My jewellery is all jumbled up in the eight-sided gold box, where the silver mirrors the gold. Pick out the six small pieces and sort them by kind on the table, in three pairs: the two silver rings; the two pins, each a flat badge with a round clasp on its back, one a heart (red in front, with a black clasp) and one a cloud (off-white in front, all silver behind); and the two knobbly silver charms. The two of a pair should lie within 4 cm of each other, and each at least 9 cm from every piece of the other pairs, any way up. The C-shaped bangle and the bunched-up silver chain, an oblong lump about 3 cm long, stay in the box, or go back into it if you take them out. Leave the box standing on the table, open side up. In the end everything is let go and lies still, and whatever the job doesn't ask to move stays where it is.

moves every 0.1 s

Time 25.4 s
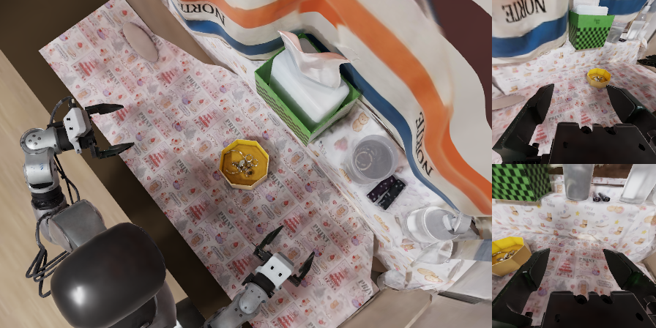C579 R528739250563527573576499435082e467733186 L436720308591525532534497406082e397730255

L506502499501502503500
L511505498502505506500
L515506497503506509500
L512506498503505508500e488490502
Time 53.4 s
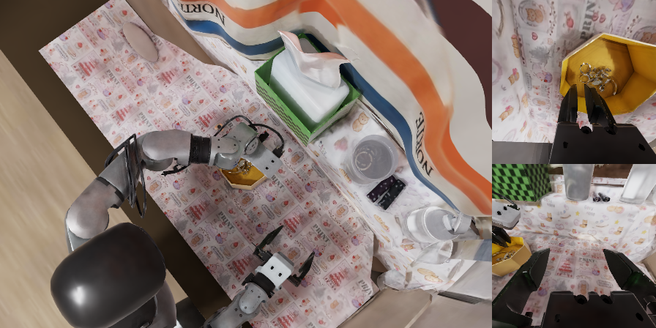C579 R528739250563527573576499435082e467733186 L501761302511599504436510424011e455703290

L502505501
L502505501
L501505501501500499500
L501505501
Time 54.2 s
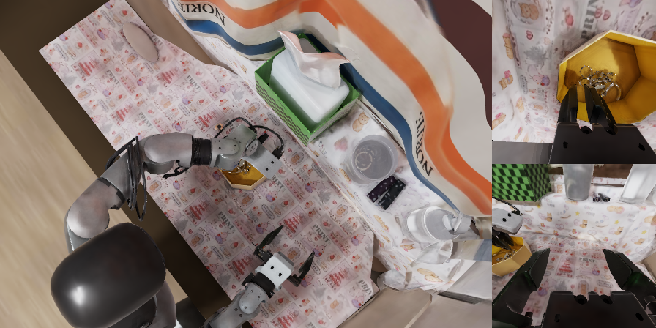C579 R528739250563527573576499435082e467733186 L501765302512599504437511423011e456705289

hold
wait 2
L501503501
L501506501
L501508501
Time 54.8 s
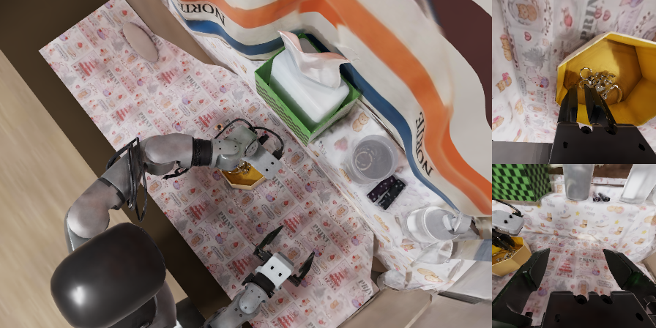C579 R528739250563527573576499435082e467733186 L501766301512599504437511423011e456705289

L501509501
L501506501
L500502502
L500502501501501499495
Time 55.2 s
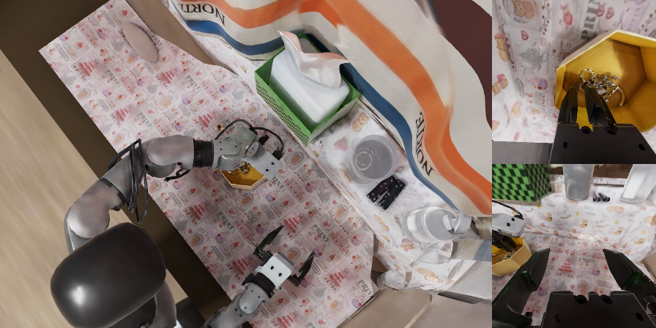C579 R528739250563527573576499435082e467733186 L501768301512599504437511423011e456706288

L500502501501501500495
L500502501501500500495
L499501501501500500495
hold
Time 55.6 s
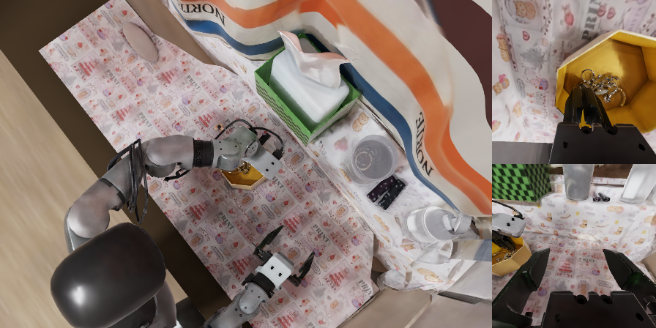C579 R528739250563527573576499435082e467733186 L502768302513599505437512424003e456706288

hold
hold
L499501500500500501507
L499491500
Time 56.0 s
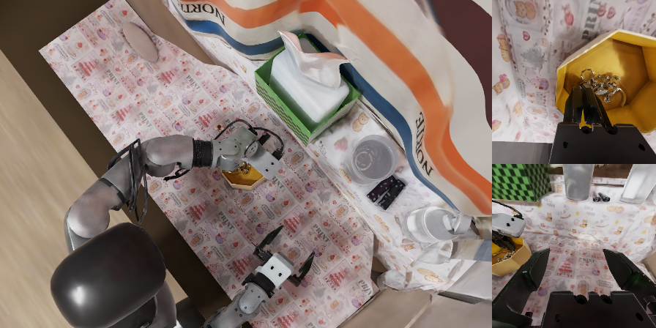C579 R528739250563527573576499435082e467733186 L501767302513599505437512423003e456706289

L499479501
L499462500
L498452500
L497469498
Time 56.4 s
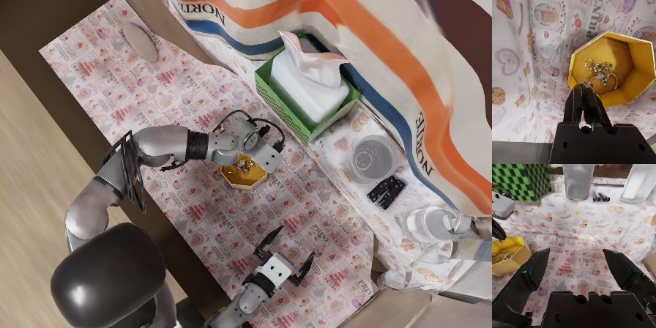C579 R528739250563527573576499435082e467733186 L501756304513599506437513423003e454700292

L498491496
L499501496
hold
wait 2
L492494499500502501500
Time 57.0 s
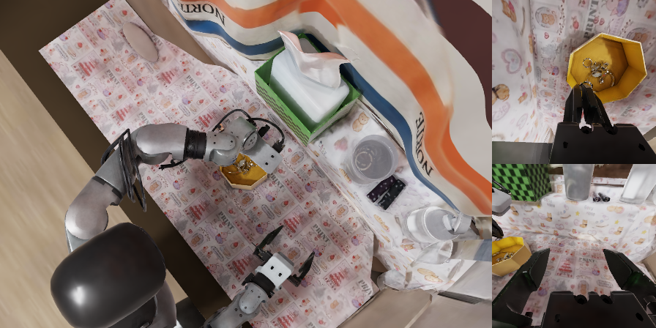C579 R528739250563527573576499435082e467733186 L500754303513599505437512424003e453698293

L484488499499504502500
L481489499499504502500
L484494496499504502500
L485498496500504501500
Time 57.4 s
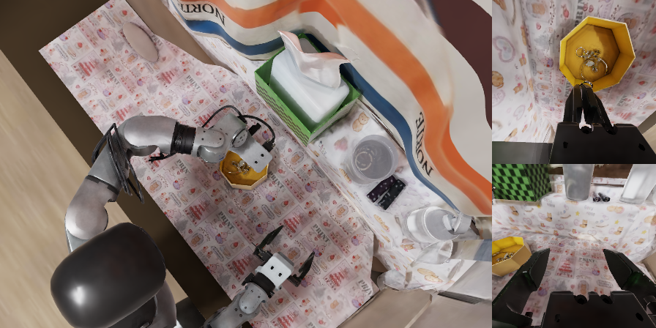C579 R528739250563527573576499435082e467733186 L494751303511599505433510426003e448696297

L484500497500503501500
L486500498
L487500498499502501500
L486500499499502501500
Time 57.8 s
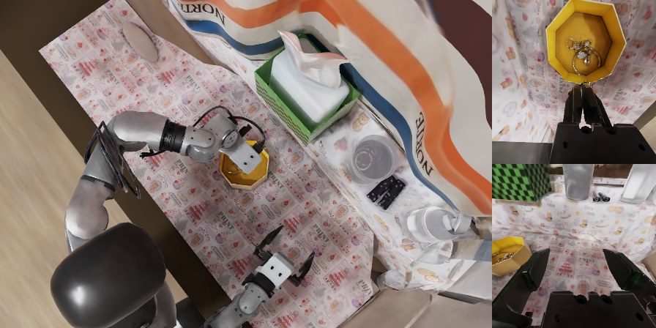C579 R528739250563527573576499435082e467733186 L488751303509600504431509428003e443696299

L485499499499503501500
L485500498499503501500
L487500497
L487501497500502501500
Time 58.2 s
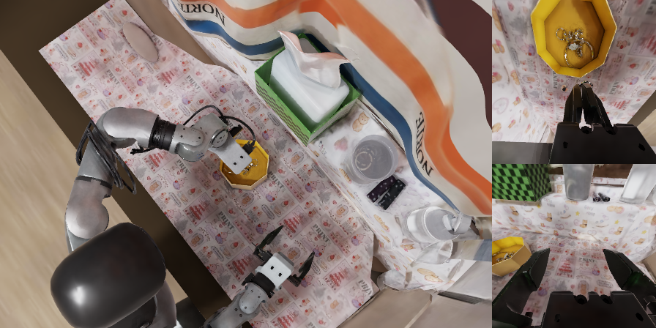C579 R528739250563527573576499435082e467733186 L483751303507600503429507430003e438695300

L486501498500502500500
L485502499500502500500
L485502499499503500500
L489501499
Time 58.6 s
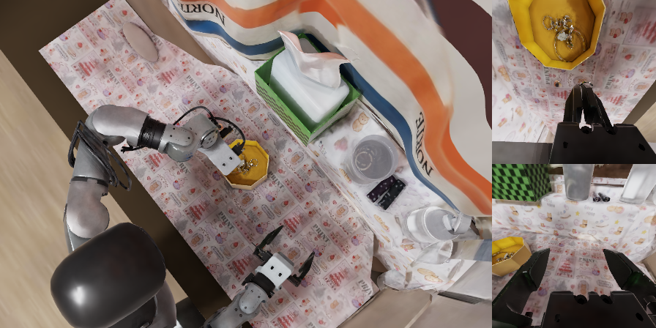C579 R528739250563527573576499435082e467733186 L476752303505600503428506431003e434695301

L490503499500503500500
L489506498
L488507499500502500500
L487508500499502501500
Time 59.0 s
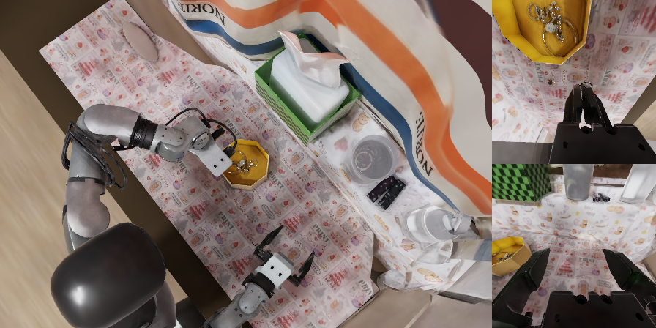C579 R528739250563527573576499435082e467733186 L472754302504600503426505433003e430695301

L490507500
L489508499499503500500
L487509499
L487509499500503501500
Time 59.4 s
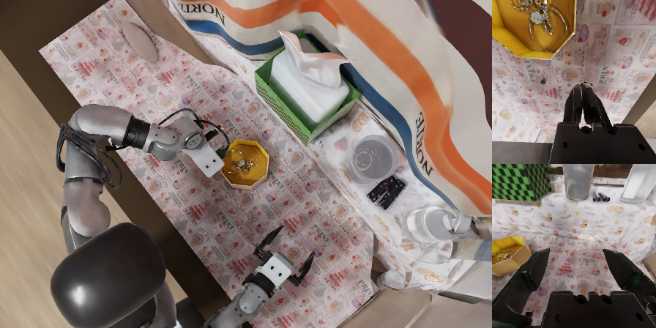C579 R528739250563527573576499435082e467733186 L467756302504600502424504435003e426695301

L487510499
L489509500
L488509501500502501500
L488509500
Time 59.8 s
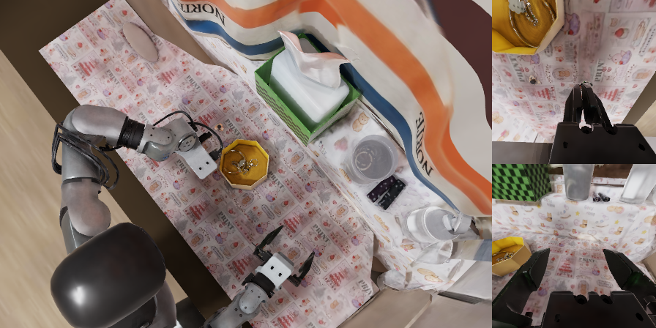C579 R528739250563527573576499435082e467733186 L463760302502600501423503436003e423695301

L486510500500503501500
L487510500500503501500
L489509500
L492512500
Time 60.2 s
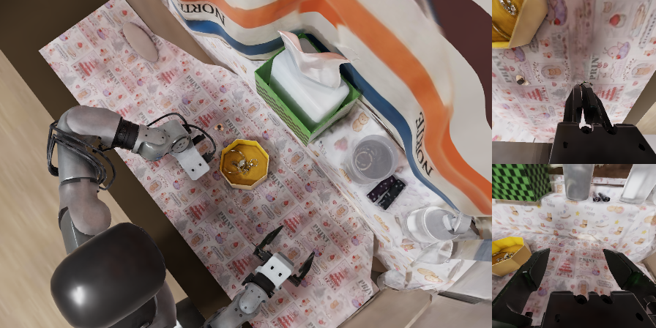C579 R528739250563527573576499435082e467733186 L459763302501600501421501438003e420696301

L494515501
L496514501
L498512502
L498510501
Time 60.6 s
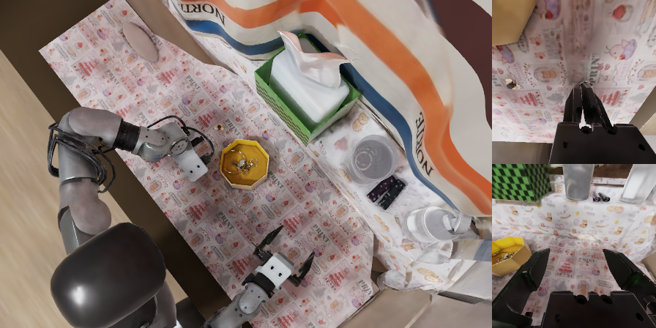C579 R528739250563527573576499435082e467733186 L458767301501600501421502439003e420698300

L498507501
L498504502
L499502501500501501514
L498502501500501501509
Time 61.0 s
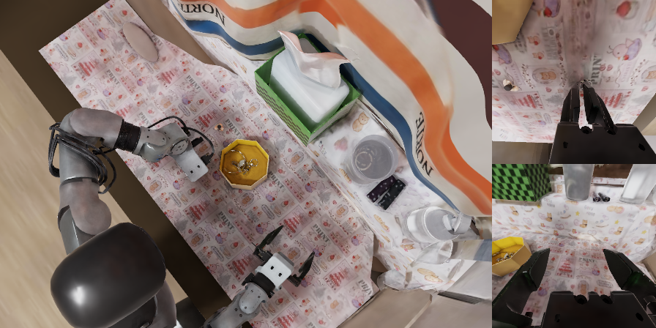C579 R528739250563527573576499435082e467733186 L458768302501600501421502439010e420698300

L498501501e497505499
Le497505499
hold
hold
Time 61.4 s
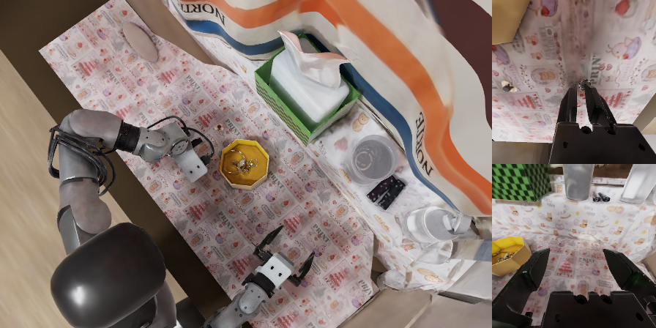C579 R528739250563527573576499435082e467733186 L458768302501600501420501440012e420699300

L500490501
L500481500
L500467499
L500460498
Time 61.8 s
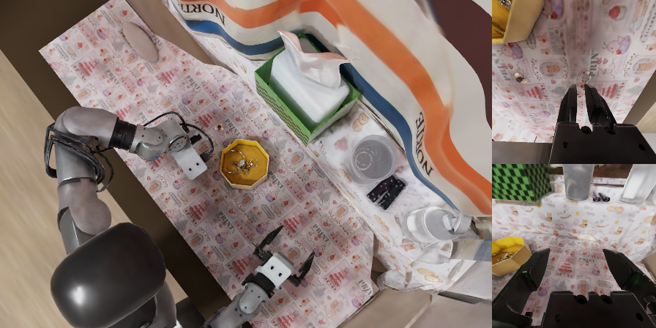C579 R528739250563527573576499435082e467733186 L458760303501600502420502440012e419696300

L499474497
L499491496
L499500497
hold
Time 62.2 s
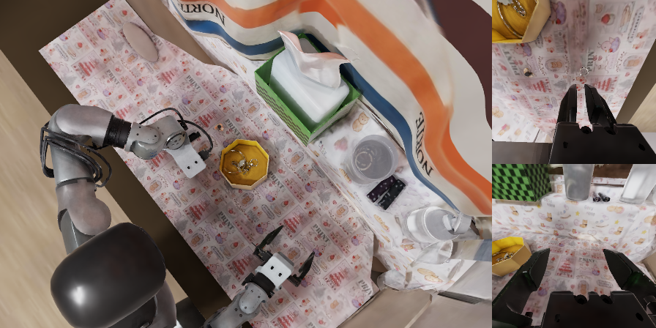C579 R528739250563527573576499435082e467733186 L458756302501600502420502440012e418693300

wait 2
L505499498
L511497498500501499500
L515496499
L515495501502501499500
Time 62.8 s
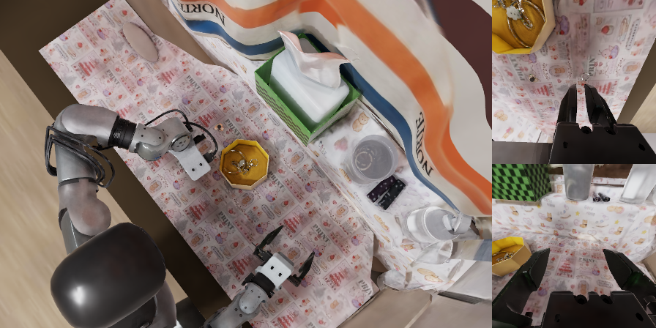C579 R528739250563527573576499435082e467733186 L462755301502600500419502441012e420694301

L515496502
L514496502502501499500
L514497502
L515496501502501499500
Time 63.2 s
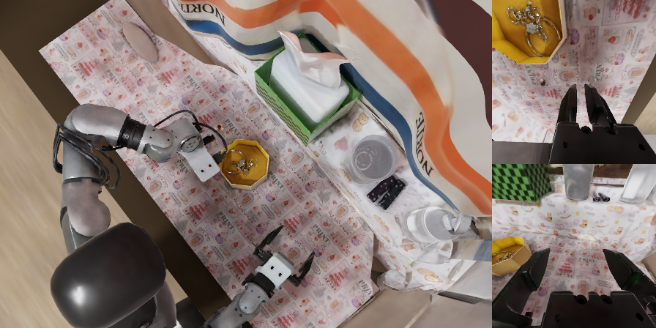C579 R528739250563527573576499435082e467733186 L468753300504600501418504442012e425695301

L515496501
L514496502502501500500
L515496502502502500500
L515496502
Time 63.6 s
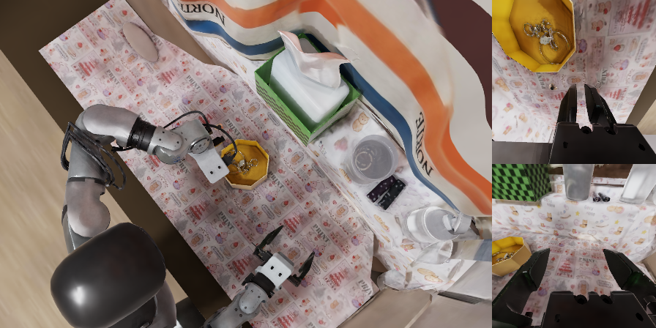C579 R528739250563527573576499435082e467733186 L473752300504600502417505444012e430695301

L514497502501501499500
L514498502501501499500
L515498501502502499500
L517498501502502499500
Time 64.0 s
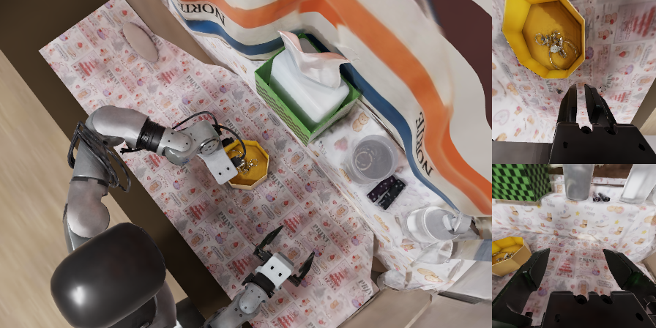C579 R528739250563527573576499435082e467733186 L479751299505600502416506446012e434696301

L517498502502501499500
L516498503502501499500
L516498502502502499500
L517499502502502499500
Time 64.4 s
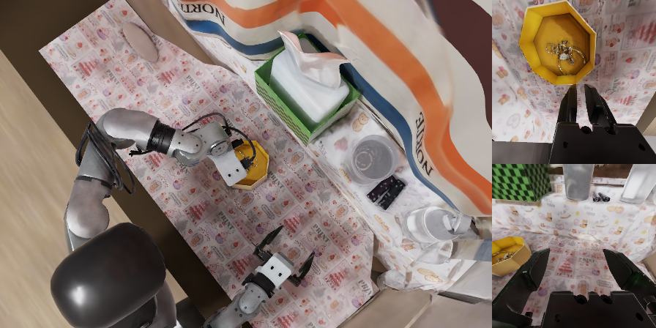C579 R528739250563527573576499435082e467733186 L484751298506600502415507447012e439697300

L518499502502502498500
L518498502502501498500
L516498503502501499500
L517498503503501499500
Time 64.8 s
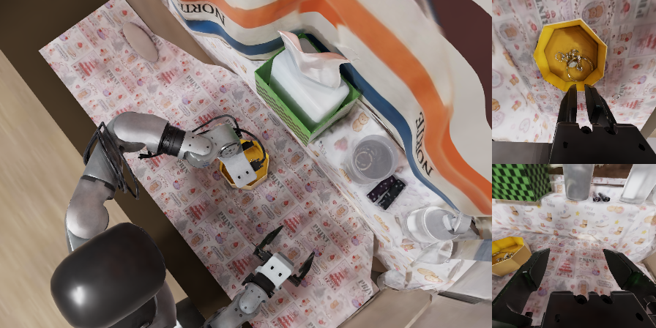C579 R528739250563527573576499435082e467733186 L490752298508600503414508449012e444697298

L517498503503502499500
L517498502502502498500
L518497503502502498500
L517497502502501498500
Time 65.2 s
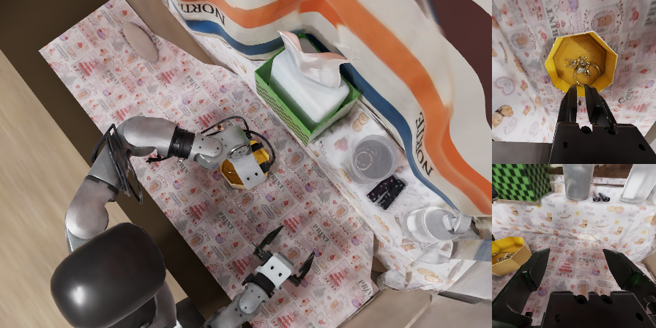C579 R528739250563527573576499435082e467733186 L496752297509600503413509451012e448698296

L518498503503501498500
L517500503503502499500
L518501503503502498500
L518501504502502498500
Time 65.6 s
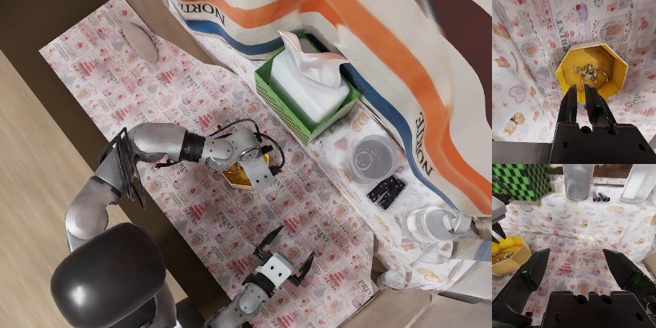C579 R528739250563527573576499435082e467733186 L501753297510599504412510453012e453699293

L516500504502502498500
L511503504503502498500
L507506504503502498500
L505508504503502498500
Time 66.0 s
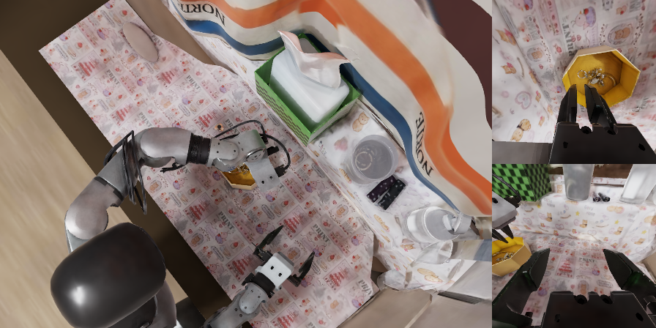C579 R528739250563527573576499435082e467733186 L504755297511599504412512455012e455700291

L504509503502502499500
L503508503502501499500
L503507503502501499500
L503506503503501499500
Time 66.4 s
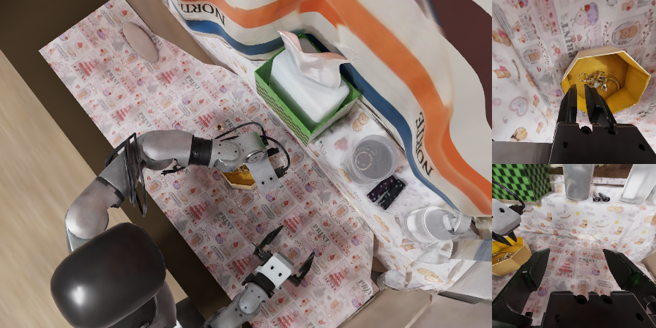C579 R528739250563527573576499435082e467733186 L505759297512599504411513455012e456702291

L503505503503502499500
L502503503502502499500
L502503502
L502503502
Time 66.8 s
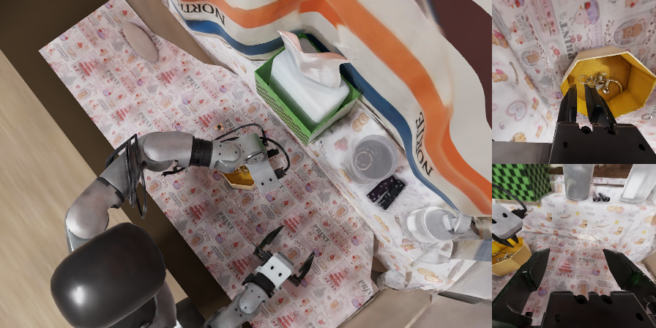C579 R528739250563527573576499435082e467733186 L505760297513599505411513456012e456703290

L502504503
L502504502
L502504502
L502504502
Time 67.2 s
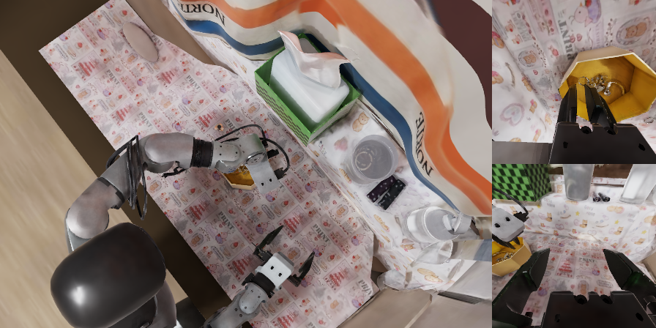C579 R528739250563527573576499435082e467733186 L505762297513599504411513456012e456704289

L502504503
L502504503503501499500
L502504503503501499500
L501504502
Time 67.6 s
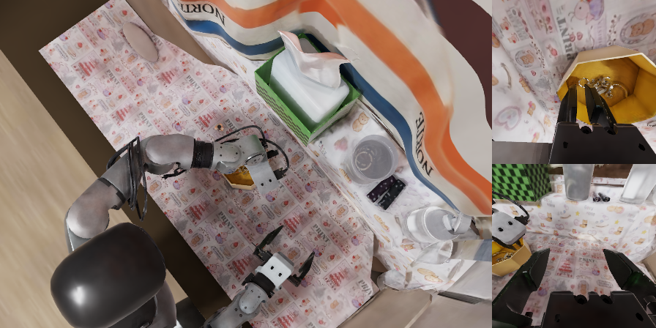C579 R528739250563527573576499435082e467733186 L505764297513599505411514456012e456705289

L502503502
L502501502
L502500503
L501499502
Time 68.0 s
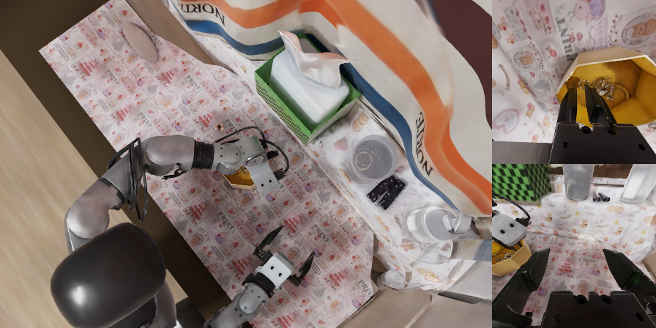C579 R528739250563527573576499435082e467733186 L505765297513599505411514456012e456705289

L501499502
L501499502
L501499503
L501499503
L501499503
L501498503
L501498503
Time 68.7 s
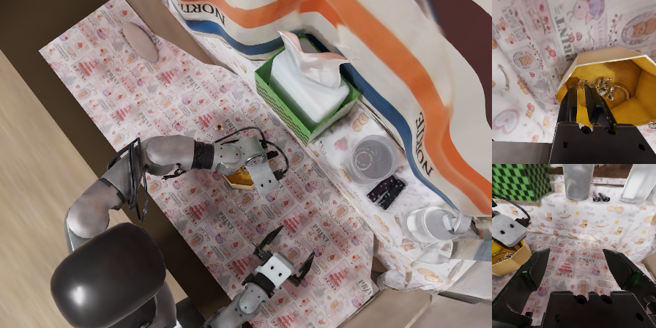C579 R528739250563527573576499435082e467733186 L505765297513599506411514457012e456705289

L501498502
L502498502
L502498502
L502498502
L502498502
L502498501
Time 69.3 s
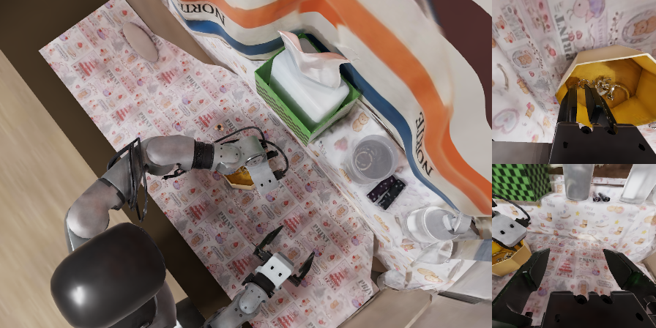C579 R528739250563527573576499435082e467733186 L505765297513599506411514457012e456705289

L502498501
L502498501
L502498501
L502498501
L502498501
L501498501
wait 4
L500503501
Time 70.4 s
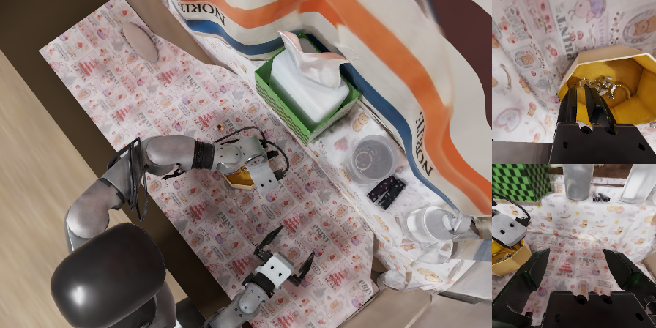C579 R528739250563527573576499435082e467733186 L505765298514599507411515457012e457705289

L500507501
L500510502
L498512501
L498509501
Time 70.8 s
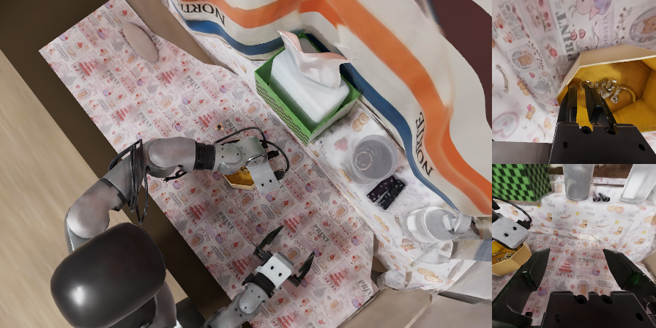C579 R528739250563527573576499435082e467733186 L506767298514599507411516457012e457706288

L498505500
L499503500499501500495
L499503499499501500495
L498503499499500501495
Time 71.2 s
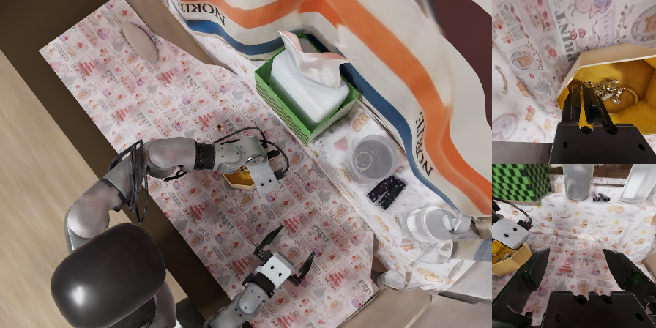C579 R528739250563527573576499435082e467733186 L506768298515599507411516458005e457706287

L498502499500499501495
L498503499
L498502499
L498502499
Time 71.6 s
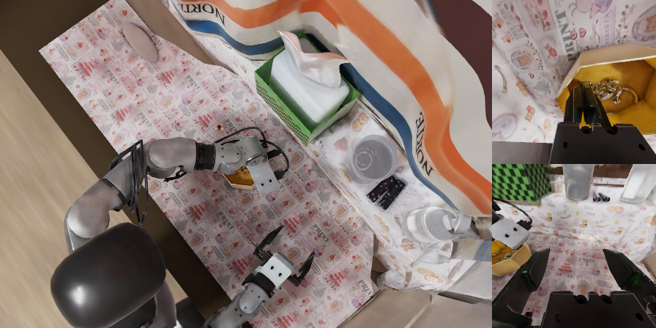C579 R528739250563527573576499435082e467733186 L506768298514599507411516458002e457706287

L498503499
L500500500499500501507
L502497501
L501485501
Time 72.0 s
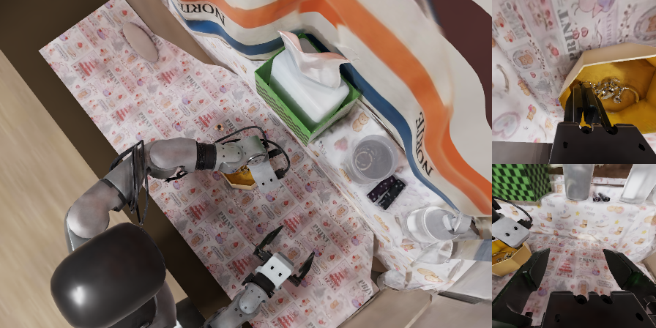C579 R528739250563527573576499435082e467733186 L506767299514599508411516458002e457705288

L500474500
L497465503
L495462505
L496476502
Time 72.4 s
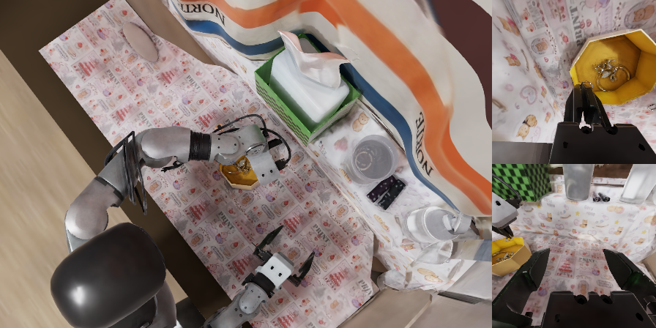C579 R528739250563527573576499435082e467733186 L505755303514599509411516458002e455700291

L499493496
L500501494
L500501496
L500501497
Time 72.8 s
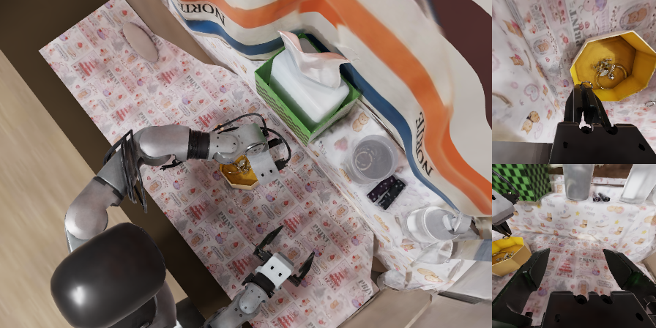C579 R528739250563527573576499435082e467733186 L505754302514599508410516458002e455699292

L500501498
L500501498
L500501497
L500501497
L500501497
L500501497
L500501497
L500501497
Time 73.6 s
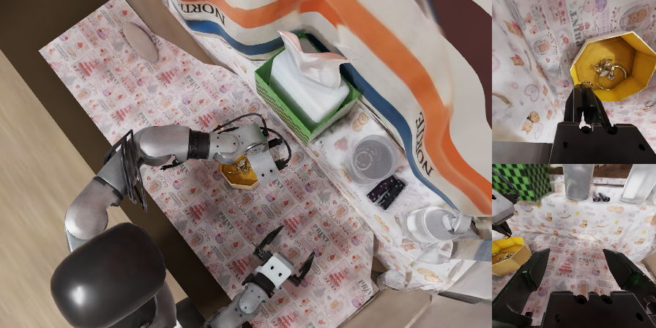C579 R528739250563527573576499435082e467733186 L505754302514599508411516458002e455699292

L499501498
hold
hold
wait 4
L492494499500504501500
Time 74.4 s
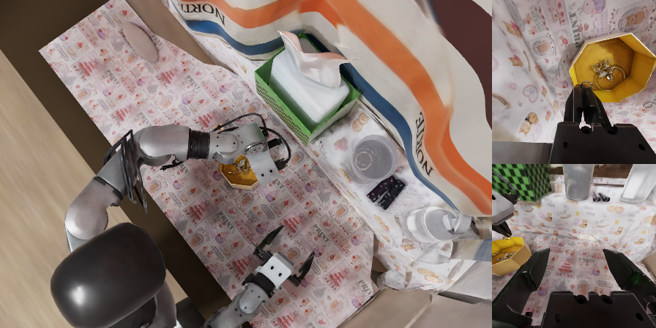C579 R528739250563527573576499435082e467733186 L505754302514599507410515458002e454699292

L483487498500507502500
L480489496499507502500
L484495492499507501500
L486499493499506501500
